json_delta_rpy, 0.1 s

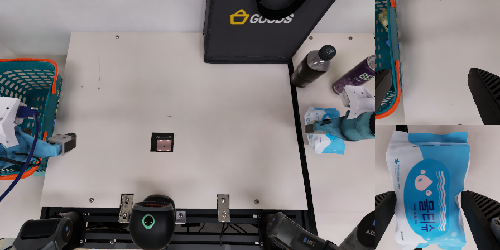R 261 -435 212, 17 3 -99, -4 -100 -3, 78. L 219 288 311, 45 -4 -89, -10 -99 -1, 94. Camera 99 -49 827, 28 1 -96, 1 -100 -1

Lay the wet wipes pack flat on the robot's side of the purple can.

{"right": {"position": {"x": 0.1, "y": -12.7, "z": -0.9}, "rotation": {"roll": 0.1, "pitch": 0.0, "yaw": 0.3}, "grip": 0.65}, "left": {"position": {"x": 0.0, "y": 0.6, "z": 0.4}}}
